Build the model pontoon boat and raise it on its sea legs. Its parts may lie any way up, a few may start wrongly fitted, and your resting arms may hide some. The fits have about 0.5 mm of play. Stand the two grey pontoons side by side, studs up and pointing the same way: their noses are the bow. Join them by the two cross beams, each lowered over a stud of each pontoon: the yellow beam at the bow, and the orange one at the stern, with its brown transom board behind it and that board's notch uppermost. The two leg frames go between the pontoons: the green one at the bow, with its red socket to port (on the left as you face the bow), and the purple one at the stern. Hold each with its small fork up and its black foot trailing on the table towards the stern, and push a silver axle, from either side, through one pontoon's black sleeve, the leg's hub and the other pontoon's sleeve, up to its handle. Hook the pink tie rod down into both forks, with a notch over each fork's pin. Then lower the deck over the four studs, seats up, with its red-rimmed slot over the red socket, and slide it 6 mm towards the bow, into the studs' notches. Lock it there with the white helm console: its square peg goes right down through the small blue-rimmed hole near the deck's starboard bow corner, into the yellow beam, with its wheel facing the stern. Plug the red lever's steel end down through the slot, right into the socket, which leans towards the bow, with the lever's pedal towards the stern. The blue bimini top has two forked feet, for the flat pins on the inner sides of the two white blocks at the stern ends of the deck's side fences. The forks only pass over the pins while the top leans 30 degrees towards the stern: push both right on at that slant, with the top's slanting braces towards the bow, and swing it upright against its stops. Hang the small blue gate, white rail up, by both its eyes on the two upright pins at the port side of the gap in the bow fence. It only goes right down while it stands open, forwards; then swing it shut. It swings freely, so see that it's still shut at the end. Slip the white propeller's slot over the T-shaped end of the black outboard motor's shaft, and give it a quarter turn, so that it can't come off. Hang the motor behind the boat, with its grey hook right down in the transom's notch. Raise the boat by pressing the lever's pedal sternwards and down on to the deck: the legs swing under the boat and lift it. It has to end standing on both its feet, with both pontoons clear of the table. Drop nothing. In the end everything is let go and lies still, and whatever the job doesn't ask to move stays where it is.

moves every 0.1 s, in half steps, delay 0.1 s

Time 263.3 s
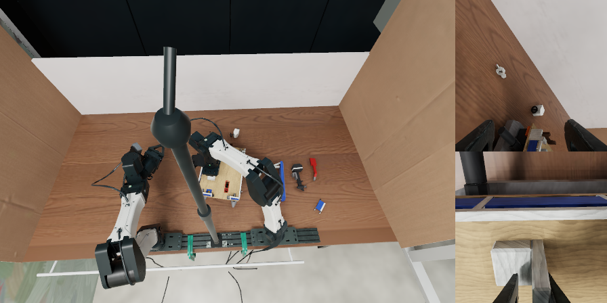C558 R482720356498600502515498599020 L428696375524533591547414519053

R496504492
R496504492
R496504492
R496504492
R500486504
R501470518498500498500
R501442522502502498500
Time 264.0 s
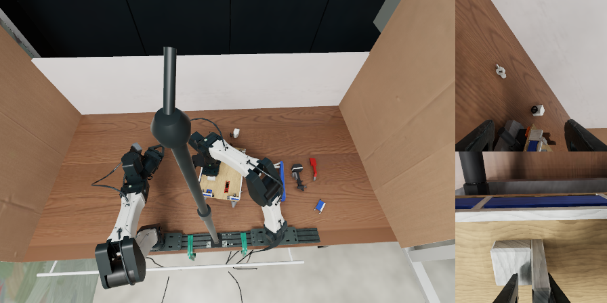C558 R483719356499600501515499599020 L428696375524533591547414519053

R496424532508504500500
R502428542510512500500
R505434552512520503500
R513462565514530505500
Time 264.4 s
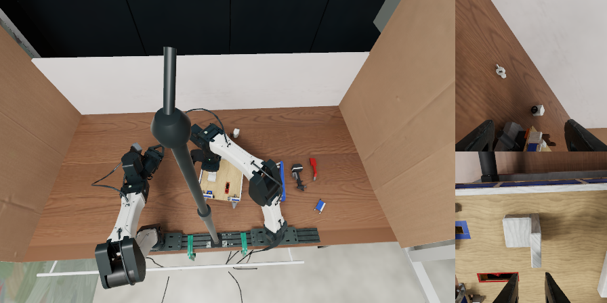C558 R483706355499600501517499599020 L428696375524533591547414519053

R522484577514540507500
R532492586514548505527
R530484594518552507527
R529480598520554507512
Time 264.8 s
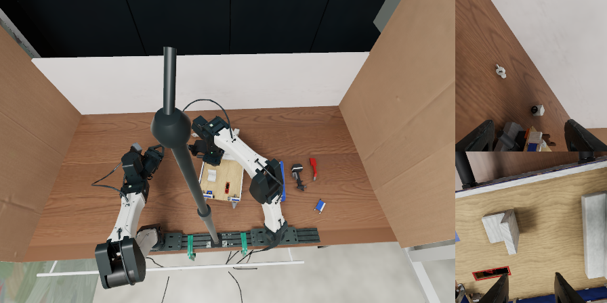C558 R486702362495600505534497594040 L428696375524533591547414519053

R529484600518554505500
R533494602518556503500
R535500602518556501500
R539502600518558501500
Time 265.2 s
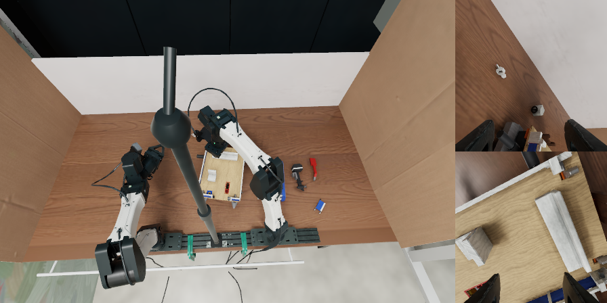C558 R488698372492599513557494582046 L428696375524533591547414519053

R541502602518558501500
R543502602520560503500
R543502602520560503500
R545502600518560501500
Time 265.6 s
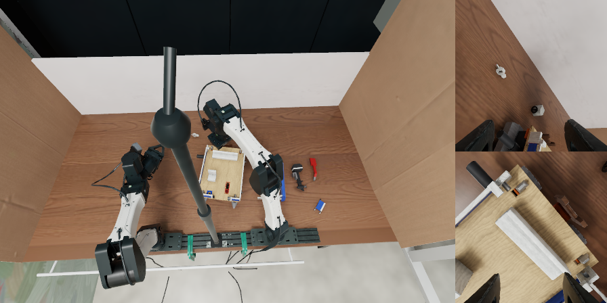C558 R492698383492598520577493564046 L428696375524533591547414519053

R545502600518560501500
R547504600520560501500
R549506598520560501500
R551506599520560501500
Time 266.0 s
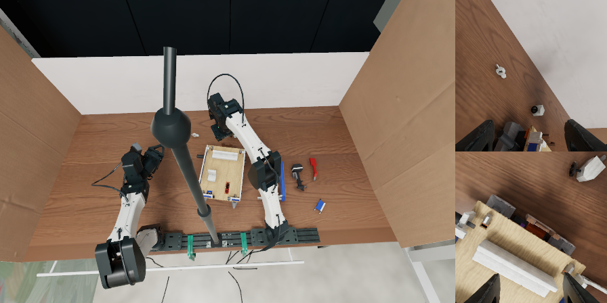C558 R495698394495596528591493541046 L428696375524533591547414519053

R553510601518560501500
R555530601518560501500
R557548597518562499500
R556564589516558499500
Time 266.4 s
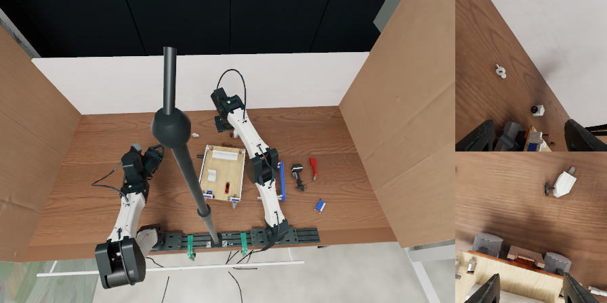C558 R499700406499594535599496515046 L428696375524533591547414519053

R558576581512556497500
R557578565508548494500
R557586563506544494500
R557588561508544494500
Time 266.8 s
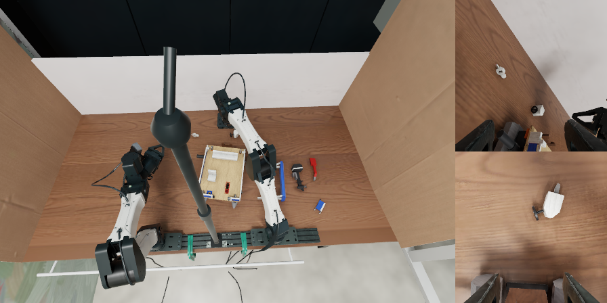C558 R501708416504591541600500492046 L428696375524533591547414519053

R557588561508542494500
R556572547504534492500
R554564541502526490500
R550556542504522490500
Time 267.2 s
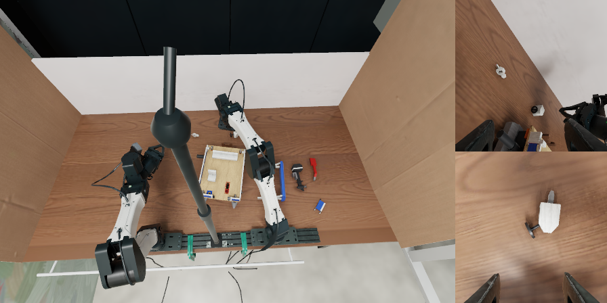C558 R504718422507590542597503477046 L428696375524533591547414519053

R548556542504518490500
R548558536501516488500
R548554532501514488500
R546546532503514488500
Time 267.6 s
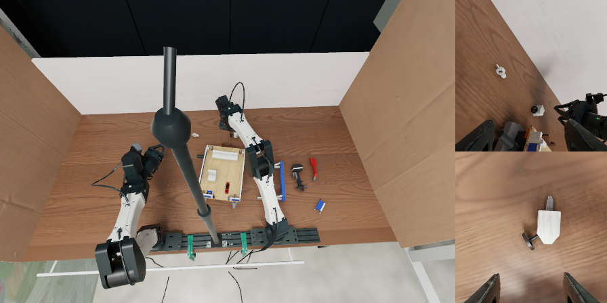C558 R505724424509590542596503473046 L428696375524533591547414519053

R546536532504514490500
R547538530502512490500
R547542530501512488500
R547546528501512488500
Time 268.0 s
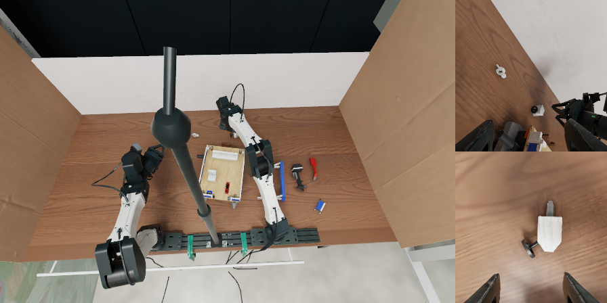C558 R505727426510590543596504471046 L428696375524533591547414519053

R545538528503512488500
R543522528504510490500
R543518524504510490500
R543520524502510490500
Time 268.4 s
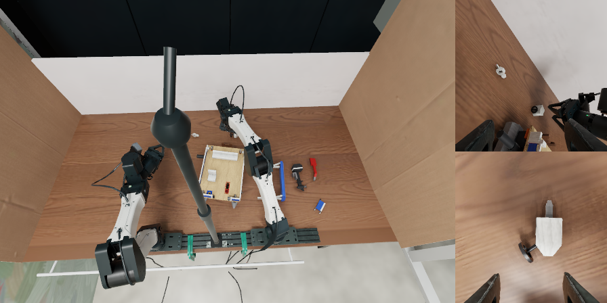C558 R505729427510590542595503470046 L428696375524533591547414519053

R543520522503510488500
R543518522503510488500
R543520522503510488500
R543518522502508490500
R541518522502508490500
R543520522502508490500
R541520522502508490500
R541520520502508490500
R541520520502508490500
R541518520502508490500
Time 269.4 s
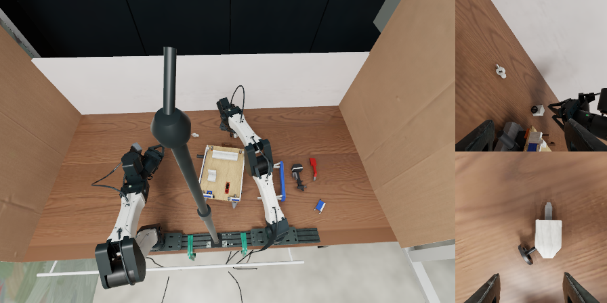C558 R506729427510590542595503470046 L428696375524533591547414519053

R541516522502508490500
R541514522502508490500
R541514522502508490500
R541514522502508490500
R541514522502508490500
R541514522502508490500
R535512520502508490500
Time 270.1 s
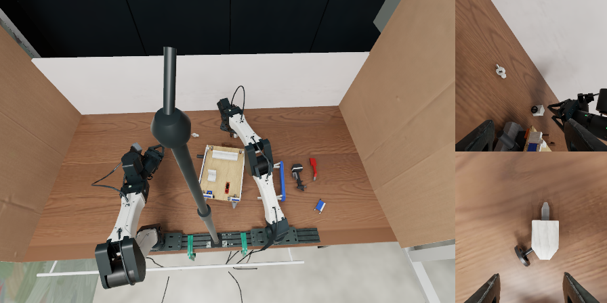C558 R507730427512590542595502468046 L428696375524533591547414519053

R519504515504504492500
R506496508
R500492506
R498494506
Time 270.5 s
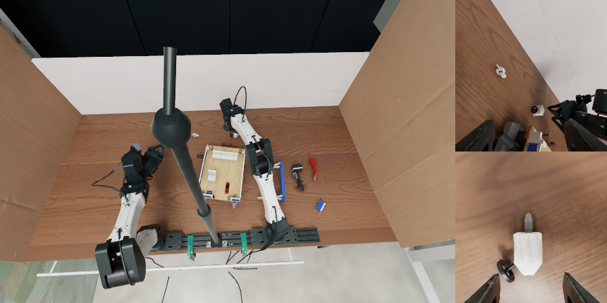C558 R511732429516590541594499465046 L428696375524533591547414519053

R496494506
R498494506
R501508526506498498500
R502522542508496498500
R504526542508496498500
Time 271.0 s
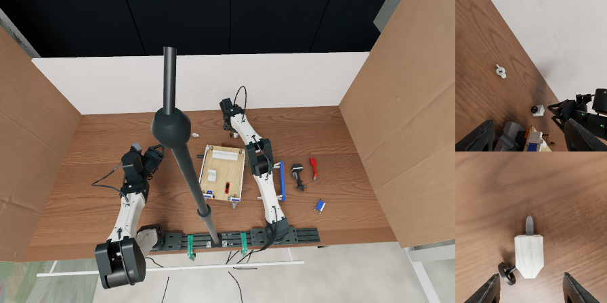C558 R511733431516589543594500466046 L428696375524533591547414519053

R507532530
R503526524502496502500
R499522524
R497520520502496504500
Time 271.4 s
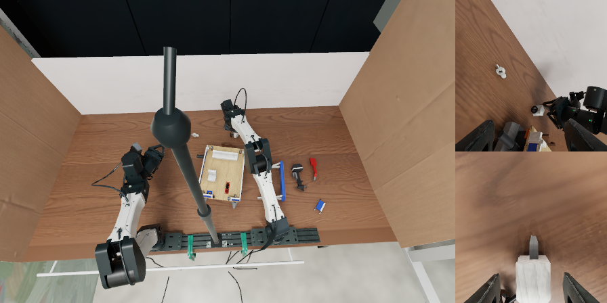C558 R512739435516588544594500466046 L428696375524533591547414519053

R495518518502496504500
R493512514502494504500
R496508508502496504500
R498508502500500502500
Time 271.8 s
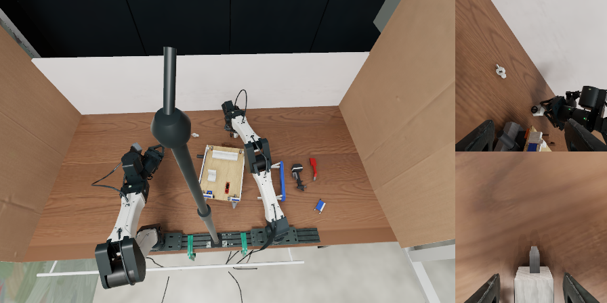C558 R512742437515588544594500466046 L428696375524533591547414519053

R502514494496502500500
R504516492
R502514492
R502514494
